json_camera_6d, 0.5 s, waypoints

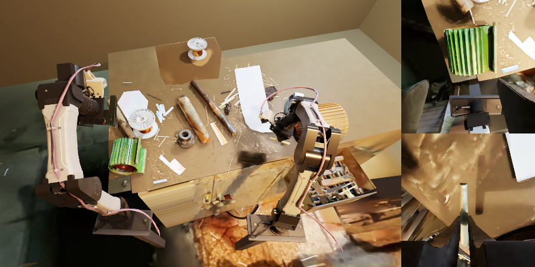R 379 25 994, -26 47 84, 39 -75 54, 9. L -352 -37 749, 2 10 99, 100 2 -2, 87. Camera 1064, 0 -54 -84
{"right": {"position": [0.379, 0.025, 0.994], "rotation": [-0.883, -0.469, -0.008, 0.392, -0.746, 0.538], "gripper": 0.009}, "left": {"position": [-0.352, -0.037, 0.749], "rotation": [0.021, -0.995, 0.102, 1.000, 0.018, -0.024], "gripper": 0.087}}

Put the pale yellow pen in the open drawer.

{"right": {"position": [0.381, 0.006, 0.977], "rotation": [-0.887, -0.460, -0.025, 0.392, -0.781, 0.486], "gripper": 0.000}, "left": {"position": [-0.352, -0.037, 0.749], "rotation": [0.019, -0.995, 0.101, 1.000, 0.017, -0.024], "gripper": 0.087}}
